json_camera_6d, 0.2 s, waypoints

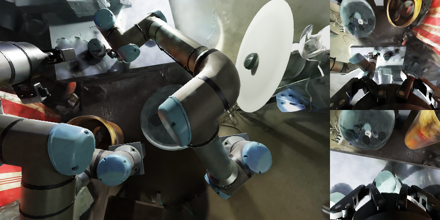R -214 -289 923, 0 11 99, -95 32 -3, 67. L -309 -155 489, -7 -38 92, -99 13 -2, 87. Camera 1369, 0 -12 -99
{"right": {"position": [-0.214, -0.289, 0.923], "rotation": [0.319, 0.942, -0.108, -0.948, 0.317, -0.035], "gripper": 0.067}, "left": {"position": [-0.309, -0.155, 0.489], "rotation": [0.116, 0.916, 0.384, -0.991, 0.135, -0.021], "gripper": 0.087}}

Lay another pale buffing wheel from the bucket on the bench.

{"right": {"position": [-0.213, -0.288, 0.927], "rotation": [0.318, 0.942, -0.109, -0.948, 0.316, -0.032], "gripper": 0.026}, "left": {"position": [-0.309, -0.155, 0.489], "rotation": [0.116, 0.916, 0.384, -0.991, 0.135, -0.021], "gripper": 0.088}}
